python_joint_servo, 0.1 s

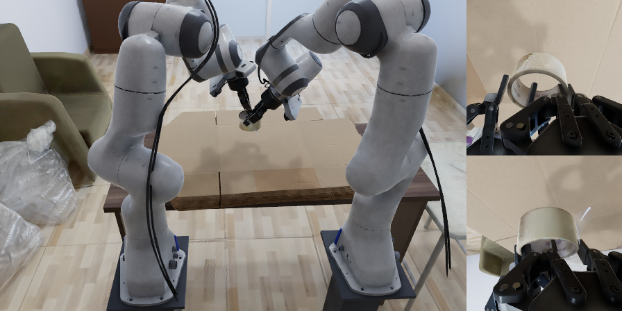R joints 37 5 -9 -138 78 155 -112, 487 -7 176, 22 59 -78, -94 35 0, 36. L joints -33 18 8 -114 -31 136 85, 553 -17 177, 0 -34 -94, 100 0 -1, 9. Camera -691 105 895, 80 -4 -60, -5 -100 0
right.servo_j([0.645, 0.084, -0.155, -2.404, 1.368, 2.699, -1.958])
right.gripper.move(0.036)
left.servo_j([-0.577, 0.317, 0.138, -1.987, -0.546, 2.366, 1.484])
left.gripper.move(0.009)

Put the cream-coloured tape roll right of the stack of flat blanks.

right.servo_j([0.699, 0.062, -0.106, -2.435, 1.506, 2.897, -1.852])
left.servo_j([-0.580, 0.321, 0.134, -1.980, -0.542, 2.369, 1.478])
left.gripper.move(0.000)
